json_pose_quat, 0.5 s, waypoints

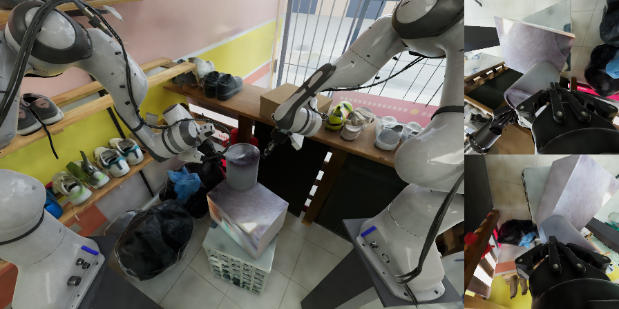R 458 -183 -50, -3 44 -90, -86 44 24, 3. L 416 38 -43, 2 -46 -89, 56 74 -38, 9. Camera -235 0 624, 73 -3 -69, -6 -100 -2
{"right": {"position": [0.458, -0.183, -0.050], "rotation": [0.100, -0.488, 0.844, 0.201], "gripper": 0.003}, "left": {"position": [0.416, 0.038, -0.043], "rotation": [0.078, 0.281, 0.929, -0.226], "gripper": 0.009}}

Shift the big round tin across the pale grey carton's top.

{"right": {"position": [0.457, -0.187, -0.037], "rotation": [0.099, -0.312, 0.918, 0.223], "gripper": 0.000}, "left": {"position": [0.413, 0.042, -0.042], "rotation": [0.057, 0.082, 0.956, -0.277], "gripper": 0.000}}
